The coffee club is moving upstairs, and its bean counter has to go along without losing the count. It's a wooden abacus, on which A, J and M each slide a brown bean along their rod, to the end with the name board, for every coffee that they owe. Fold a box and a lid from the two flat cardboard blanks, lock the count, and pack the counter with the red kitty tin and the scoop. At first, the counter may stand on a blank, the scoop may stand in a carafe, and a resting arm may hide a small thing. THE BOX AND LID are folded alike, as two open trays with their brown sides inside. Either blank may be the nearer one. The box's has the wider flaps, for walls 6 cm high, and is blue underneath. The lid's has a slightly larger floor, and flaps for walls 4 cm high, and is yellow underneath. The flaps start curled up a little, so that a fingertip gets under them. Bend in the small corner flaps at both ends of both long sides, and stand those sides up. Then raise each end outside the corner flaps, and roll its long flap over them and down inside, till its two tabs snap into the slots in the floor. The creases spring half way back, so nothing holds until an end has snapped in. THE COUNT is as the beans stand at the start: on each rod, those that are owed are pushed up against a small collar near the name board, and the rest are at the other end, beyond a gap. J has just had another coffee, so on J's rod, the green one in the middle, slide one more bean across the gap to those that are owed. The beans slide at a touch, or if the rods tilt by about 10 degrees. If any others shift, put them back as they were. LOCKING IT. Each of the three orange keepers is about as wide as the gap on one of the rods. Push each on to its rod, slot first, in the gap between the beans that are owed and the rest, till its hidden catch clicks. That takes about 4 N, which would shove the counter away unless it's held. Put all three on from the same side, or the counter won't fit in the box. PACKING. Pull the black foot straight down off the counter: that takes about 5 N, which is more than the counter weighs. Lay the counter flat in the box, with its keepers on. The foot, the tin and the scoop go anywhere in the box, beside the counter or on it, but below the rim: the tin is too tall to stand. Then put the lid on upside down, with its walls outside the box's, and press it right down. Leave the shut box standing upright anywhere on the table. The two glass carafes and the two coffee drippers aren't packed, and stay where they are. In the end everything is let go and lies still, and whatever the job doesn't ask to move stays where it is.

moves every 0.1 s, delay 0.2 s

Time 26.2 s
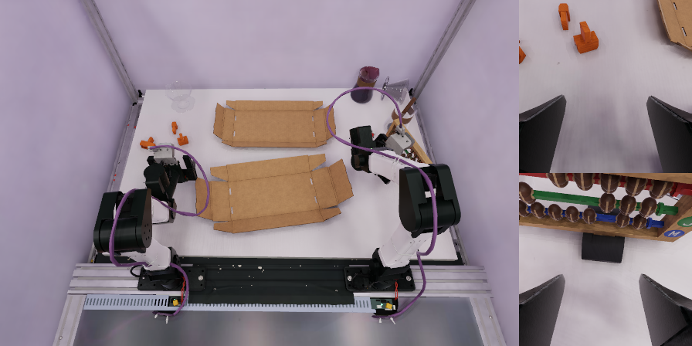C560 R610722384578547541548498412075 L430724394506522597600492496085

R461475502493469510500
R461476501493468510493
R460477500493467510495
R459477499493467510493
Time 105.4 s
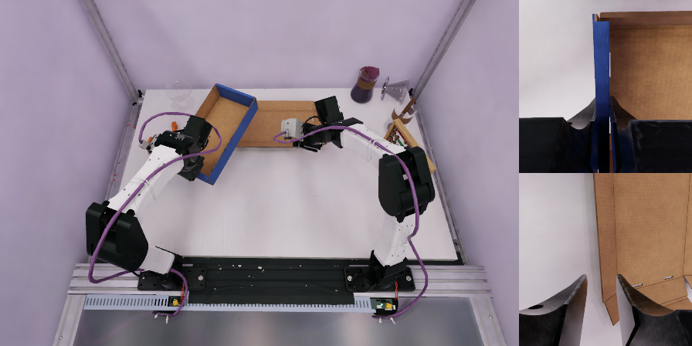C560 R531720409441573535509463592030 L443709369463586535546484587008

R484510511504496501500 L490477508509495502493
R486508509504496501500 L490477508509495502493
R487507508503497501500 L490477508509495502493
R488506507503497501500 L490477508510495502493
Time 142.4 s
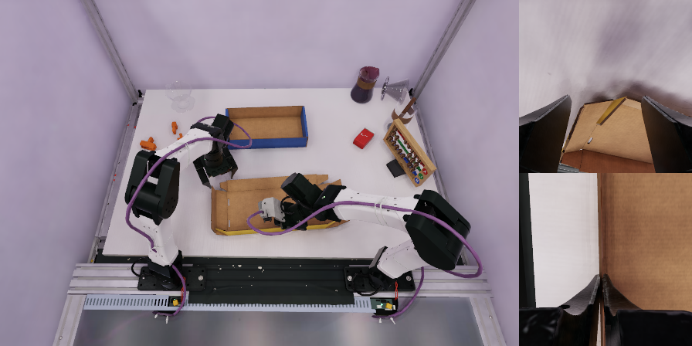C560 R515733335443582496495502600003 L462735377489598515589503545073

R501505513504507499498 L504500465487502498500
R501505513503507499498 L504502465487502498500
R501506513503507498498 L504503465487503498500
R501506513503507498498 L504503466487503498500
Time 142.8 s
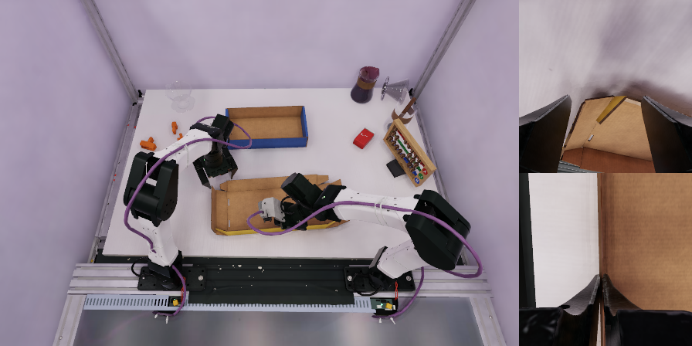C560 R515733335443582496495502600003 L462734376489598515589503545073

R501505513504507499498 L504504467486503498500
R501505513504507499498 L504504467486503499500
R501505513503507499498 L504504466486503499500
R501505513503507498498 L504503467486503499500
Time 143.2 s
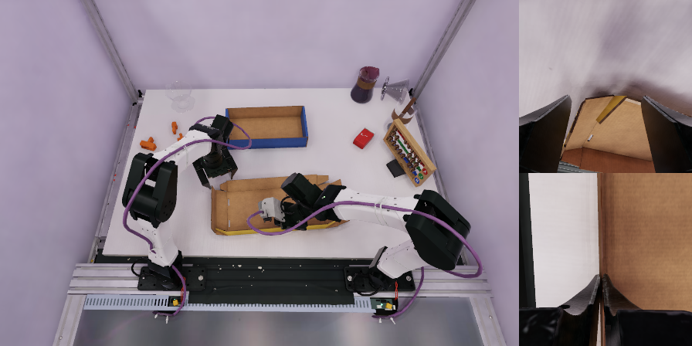C560 R515733335443582496495502600003 L462734376490598516589502545073

R501506513503507498498 L504504467486503499500
R501505513504507499498 L504504467486503498500
R501505513503507499498 L504504467486503498500
R501505513503507499498 L504502465486503498500
R501505513503507499498 L504500465486503498500
R501505513504507499498 L504498464486503497500
R501505513503507498498 L504497463486503497500
R501505513503507499498 L504497462486503497500
R501505513503507499498 L504497461486503497500
R501505513503507499498 L504499461486503497500
R501505513504507499498 L504500462486503497500
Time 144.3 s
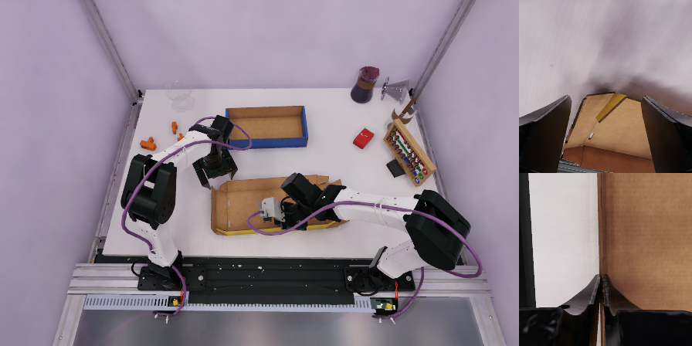C560 R515733335443582496495502600003 L462733375490598517589502545073

R501505513503507499498 L504502464486503498500
R501505513503507499498 L504504466486502498500
R501506513503507498498 L503506467486502498500
R501505513503507499498 L503508468486502498500
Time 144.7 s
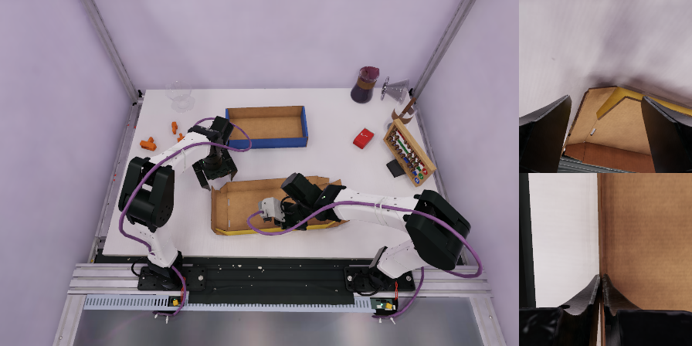C560 R515733335443582496495502600003 L462732373490598517590501544073

R501505513504507499498 L503509469486502498500
R501505513504507498498 L503511469485502499500
R501505513503507499498 L503512470485502499500
R501505513503507499498 L503514471485502499500
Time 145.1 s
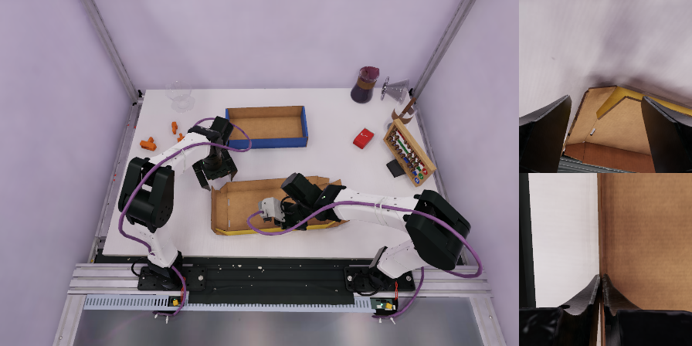C560 R515733335443582496495502600003 L462732373490598517590501545073

R501505513503507499498 L503514471485502499500
R501506513503507498498 L503514471485502499500
R501505513504507499498 L503514471485502499500
R501505513504507499498 L503514471485502499500
R501505513503507499498 L503514471485502499500
R501505513503507498498 L503514471485502499500
R501506513503507498498 L503514471485502499500
R501505513504507499498 L503514471485502499500
R501505513504507499498 L503511477485502498500
R501505513503507499498 L502509482486502498500
R501505513503507498498 L501507487486502497500
R501505513503507498498 L500505492487502496500
R501505513504507499498 L500502496488502495500
R501505513504507499498 L500500499490502494500
R501505513503507499498 L500499506491503496500
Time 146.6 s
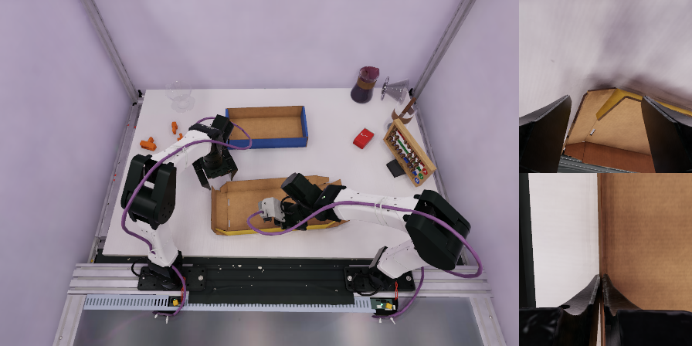C560 R515733335443582496495502600003 L462733374491599514590502544073

R501505513503507498498 L499499514492505498500
R501505513503507498498 L499501520493506501500
R501505513504507499498 L498503522495506501500
R501505513504507499498 L497502519497505501500
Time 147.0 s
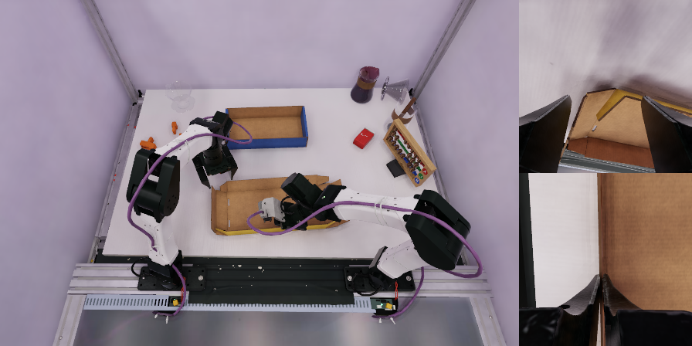C560 R515733335443582496495502600003 L463734376491599506592506540073

R501505513503507499498 L496502514498503501500
R501506513503507498498 L495503511
R501506513503507498498 L495505510
R501505513504507499498 L495506510
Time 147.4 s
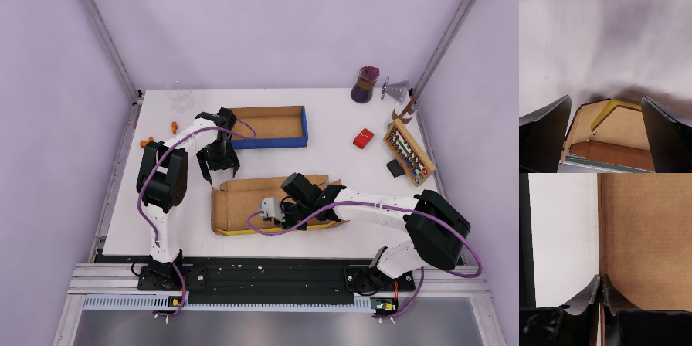C560 R515733335443582496495502600003 L463736379490600503593508535073

R501505513503507499498 L495507510
R501505513503507499498 L495508510
R501505513503507499498 L495508510
R501505513503507499498 L495507509
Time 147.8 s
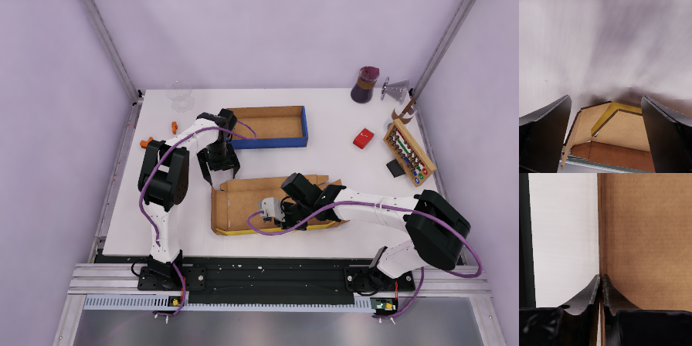C560 R515733335443582496495502600003 L463737379490599502594509534073

R501505513504507499498 L494506508
R501505513503507498498 L494504508
R501505513503507499498 L494504507
R501505513503507499498 L494504507
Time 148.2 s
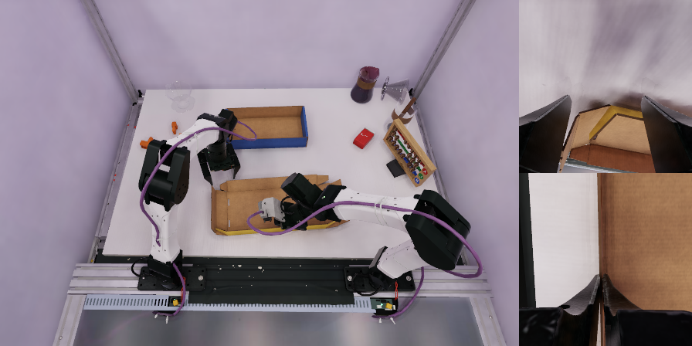C560 R515733335443582496495502600003 L463738380490599502594509534073

R501505513504507499498 L494504507
R501505513504507499498 L494503507
R501505513503507499498 L495503508
R501506513503507498498 L495503507
R501506513503507498498 L497502506
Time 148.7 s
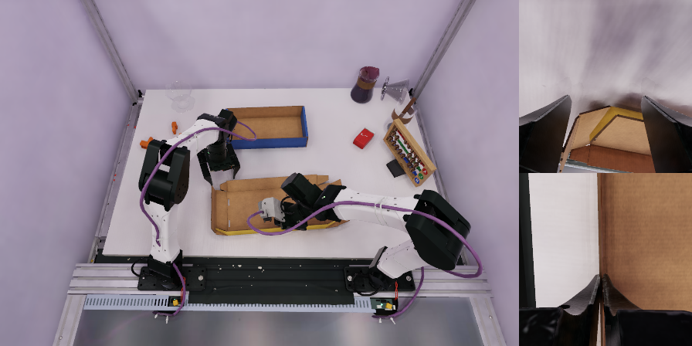C560 R515733335443582496495502600003 L463738380490599502594509534073

R501505513504507499498 L497502506
R501505513504507499498 L497501506
R501505513504507499498 L497501506
R501505513503507498498 L497501506
R501505513503507498498 L497501506
R501505513503507499498 L497501506
R501505513503507499498 L497501506
R501505513504507499498 L497501506
R501505513504507499498 L497501505
R501505513503507499498 L499500505
R501506513503507498498 L500499504
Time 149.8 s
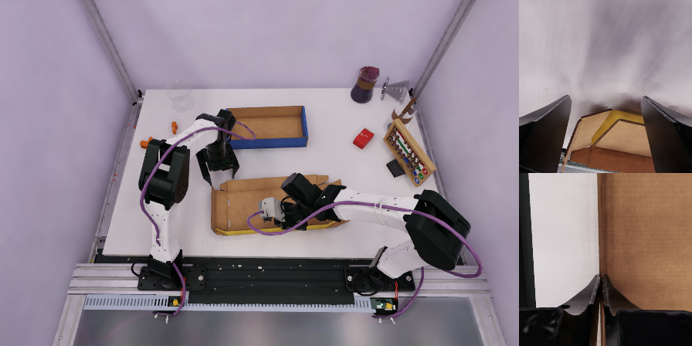C560 R515733335443582496495502600003 L462739380490599501593509535073

R501505513503507498498 L501498503
R501505513504507499498 L501498503
R501505513504507499498 L501498503
R501505513503507499498 L501498503
R501505513503507499498 L500496496502498499500
R501505513503507498498 L499495490501497499500
R501505513503507499498 L498493484501496499500
R501505513503507499498 L499487481502495499500
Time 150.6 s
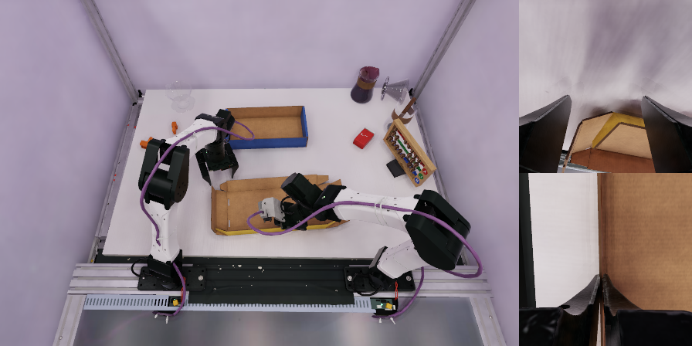C560 R515733335443582496495502600003 L462740380490599501593509535073

R501505513503507499498 L501484481503495499500
R501505513504507499498 L504483481503496499500
R501505513504507499498 L504483478
R501505513504507499498 L504484475
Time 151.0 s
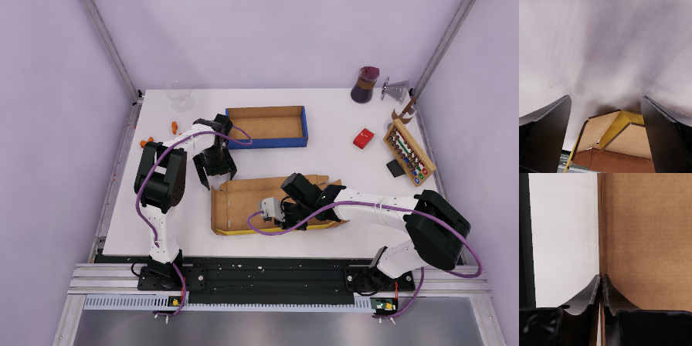C560 R515733335443582496495502600003 L460740376490599503592508539073

R501506513503507498498 L504486478
R501505513503507498498 L504488476
R501505513503507499498 L505490476498499500500
R501505513503507499498 L505490475
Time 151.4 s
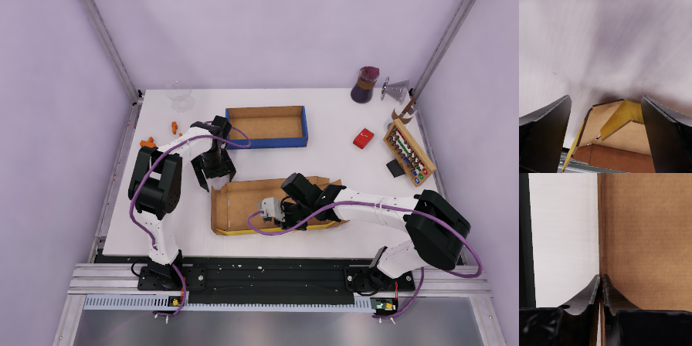C560 R515733335443582496495502600003 L460738374490599505591507541073

R501505513504507499498 L505491477
R501505513504507499498 L504492478497499500500
R501505513504507498498 L505493477497497499500
R501505513503507498498 L505494475497496499500
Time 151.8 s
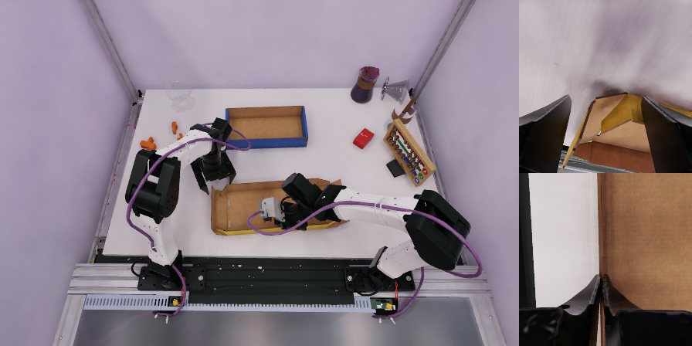C560 R515733335443582496495502600003 L461737371490599506590507542073

R501505513503507499498 L505494475497496499500
R500505513503507499498 L505494478497497499500
R501505513503507499498 L505494481497499499500
R501505513504507499498 L504494483497500499500
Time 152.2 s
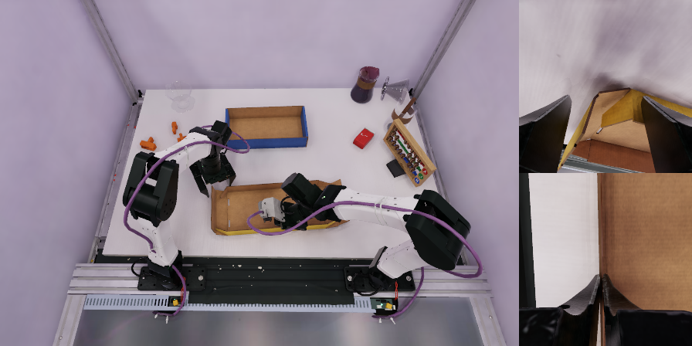C560 R515733335443582496495502600003 L461737369490599505588507546073

R501505513504507499498 L504494484497501499500
R501505513504507499498 L505494484497501499500
R501506513503507498498 L505494484496501500500
R501506513503507498498 L505494484496501500500
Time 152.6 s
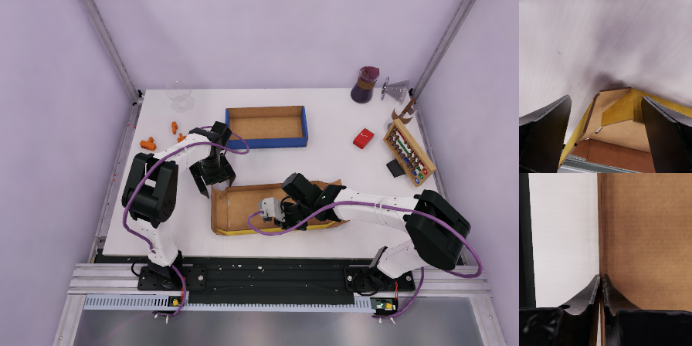C560 R515733335443582496495502600003 L461737368490599506588506547073

R501505513503507498498 L504494484496501500500
R501505513503507499498 L507493483494495502500
R501505513503507499498 L509492483492490505500
R501505513504507499498 L511491482490485507495
R501505513504507499498 L513491483488482508495
R501505513504507499498 L513492482488480508493
R501506513503507498498 L512492482488478509500
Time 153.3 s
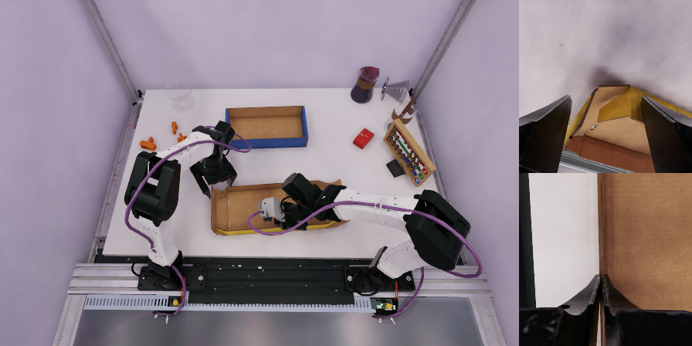C560 R515733335443582496495502600003 L462736368485599502583512554071

R501506513503507498498 L513491481489477508495
R501505513503507499498 L514491481490476506500
R501505513504507499498 L520490481492475503500
R501505513503507498498 L525489481493473500500
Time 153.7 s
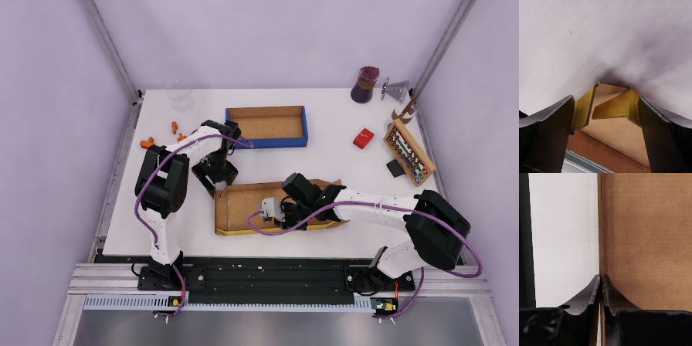C560 R515733335443582496495502600003 L462736367475596492571524566066

R501505513504507499498 L522491481496486495505
R500506513503507499498 L517493482499498490505
R500506514504507499498 L514494482501510487511
R500506513504507499498 L508494483503516486508
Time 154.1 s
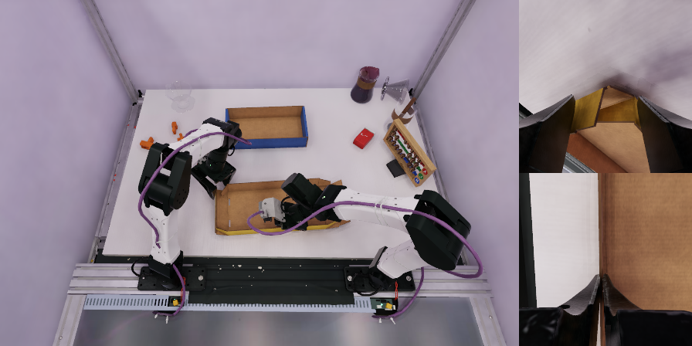C560 R516733335443582496495502600003 L461736366470595487557529577069

R501506513503507498498 L507492487503516488506
R501506513503507498498 L506494489505513486500
R501506513503507498498 L506498488506511484500
R500506514504507499498 L506499487506508484500
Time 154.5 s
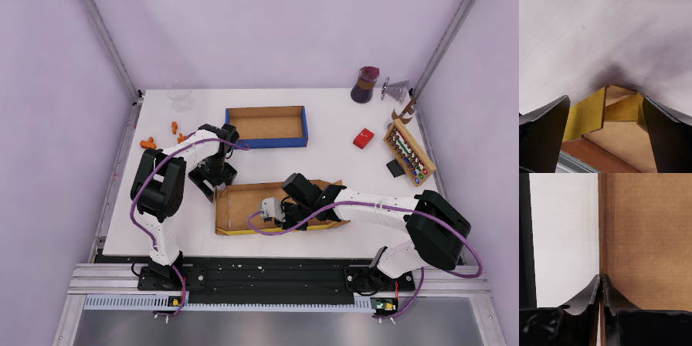C560 R516733335443582496495502600003 L461736365476597495566520572077

R500505514504507499498 L506499487507508483500
R500505514504507499498 L505500487507508484500
R500506513503507499498 L504502487507507484500
R500506513503507499498 L505499487504507488500
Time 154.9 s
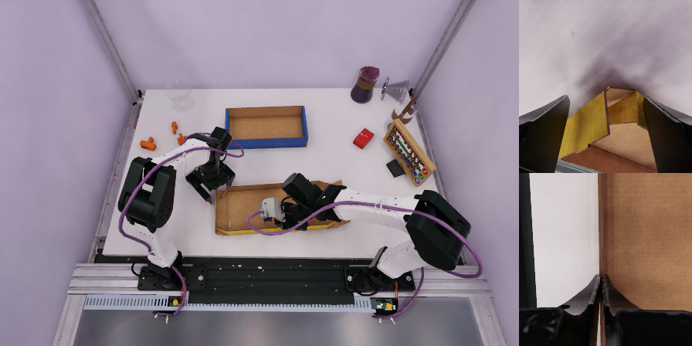C560 R516733334443582495495502600003 L461738365489599507572504570077

R500506513503507499498 L505497488500506492500
R501506514504507498498 L506496488498505495500
R501506514504507498498 L505496488497504496500
R501506514504507498498 L505496487497503496500
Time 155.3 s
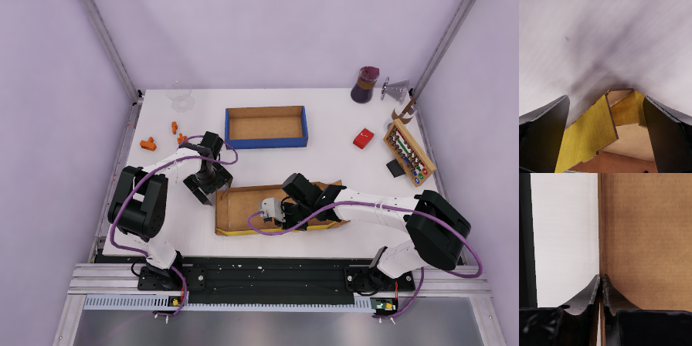C560 R515733334443582495495502600003 L461739365498599514574492567077

R500506514504507499498 L505496487497503496500
R500505514504507499498 L505496487497503496500
R500505513503507499498 L505496487497503496500
R500506513503507499498 L505496487497503496500
R500506513503507499498 L505496487496503497500
R500506514504507499498 L505496487496503497500
R501506514504507498498 L505496487496503497500
R501506514504507498498 L505496487496503497500
R501506514504507498498 L505496487497503497500
R500506513503507499498 L510495487495496498500
R500505513503507499498 L515494488495489499500
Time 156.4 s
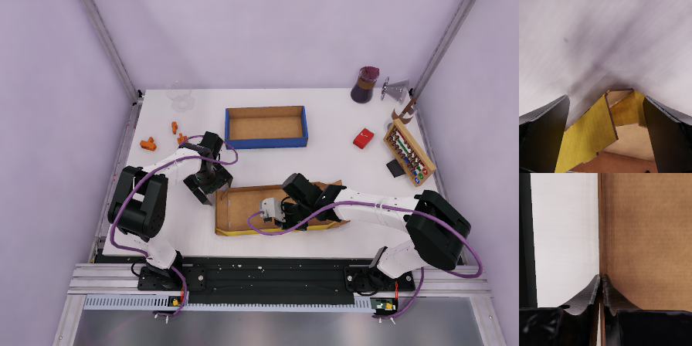C560 R515733334443582495495502600003 L461739365498599515574492566077

R500505514504507499498 L519493489491485502500
R500506514504507499498 L522491490489485504500
R500506514504507499498 L520493492489487504500
R500506513503507499498 L517496490488484502500
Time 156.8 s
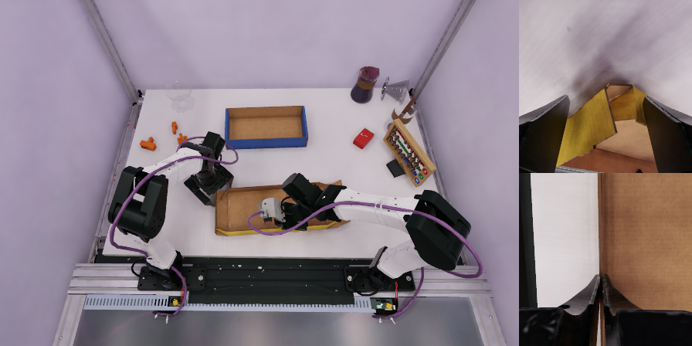C560 R516733334443582495495502600003 L464738364494599511569496572077

R501506513503507498498 L520495489488481497500
R501506513504507498498 L523494487487478494500
R501506514504507498498 L526494486486476491500
R500506514504507499498 L528493485486474487500
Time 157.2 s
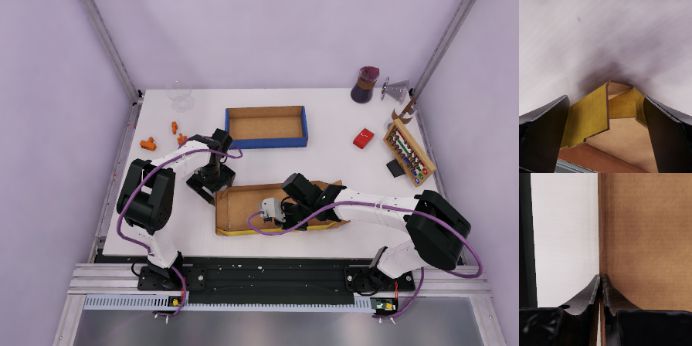C560 R516733334443582495495502600003 L463737363486599503560506580078

R499506514504507499498 L530493484486472484500
R499506514504507499498 L531493485488477484500
R499506514504507499498 L533493486489483484500
R498506514504507499498 L534493486490488484500
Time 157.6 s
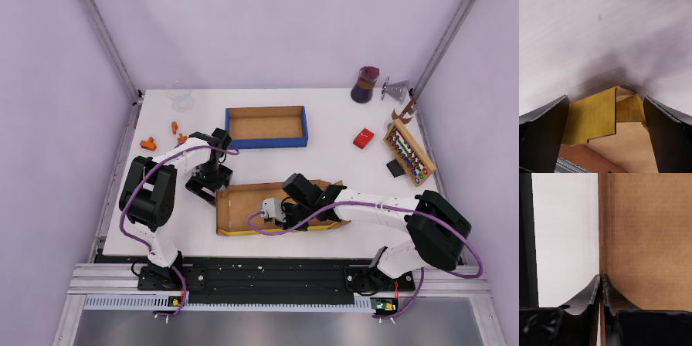C560 R516733334443582495495503600003 L462737362485599496544510589078

R498506515504507499498 L535494487491490484500
R498505515504507500498 L535494487491491484500
R498505515504507500498 L535494487491492484500
R498505515504507500498 L535494487491492484500
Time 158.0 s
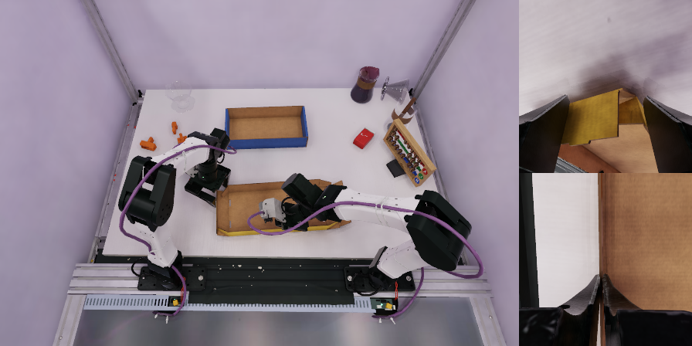C560 R516733334444582495495503600003 L461737362485599495541511590078

R498506515504507499498 L535494487491492484500
R498506513510507500498 L535494487491492484500
R499506512516507501498 L535494487491492484500
R498506510522507502498 L535494487491493483500
R498506511524507502498 L534494488492494484500
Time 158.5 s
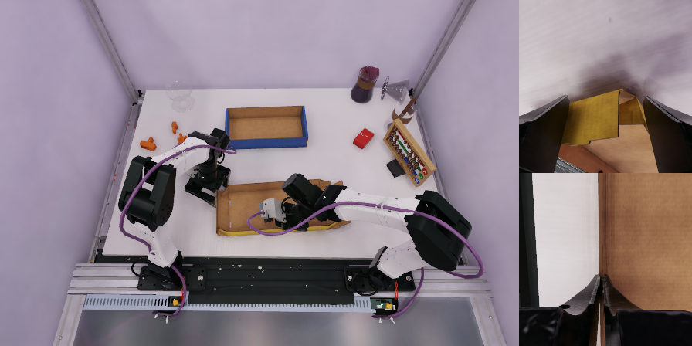C560 R516733333444582497495500600003 L462737362485599494540511591078

R498507512525508503498 L533495490493495485500
R497507512526507503498 L532495490493495485500
R498507512526507504498 L532495490493495485500
R497507513526507504498 L532495491494496485500
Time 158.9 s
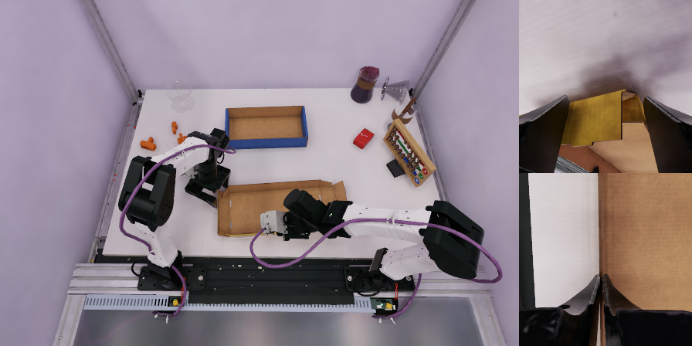C560 R517733331442580515495479598003 L462737361487599493538512592078

R497504515520507504498 L532495491494496485500
R496503516514507503498 L532495491494497486500
R496503517509507503498 L532495492494497486500
R496503516506506503498 L531495492494497486500
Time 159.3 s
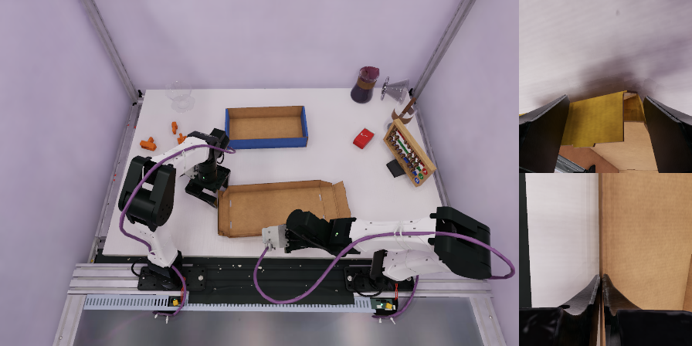C560 R517733330441575528495461592003 L462737361487599492537512592078

R495503516505506503498 L531495492494497486500
R495502516505506503498 L531495492494497486500
R495502516505506503498 L531495492494497486500
R495502516505506503498 L532495492494497486500
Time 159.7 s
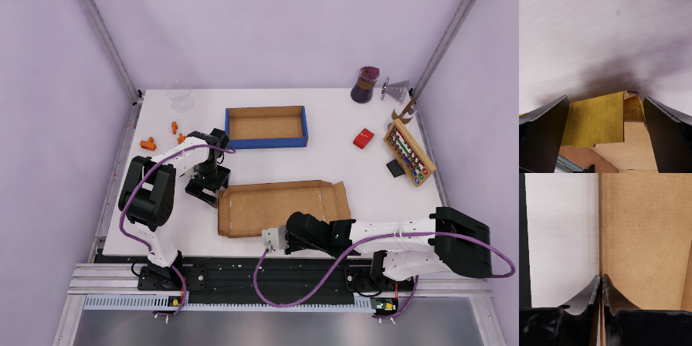C560 R517733330441575529495461592003 L462737361487599492537512592078

R495502516505506503498 L532494492493497486500
R495502516505506503498 L532493492492497487500
R495503516505506503498 L532493492490497487500
R495502515505506503498 L532492493490498488500
R495502515505506503498 L531491493490498487500
R495502515505505503498 L531491492490499487500
R495502514505505503498 L530491491490499487500
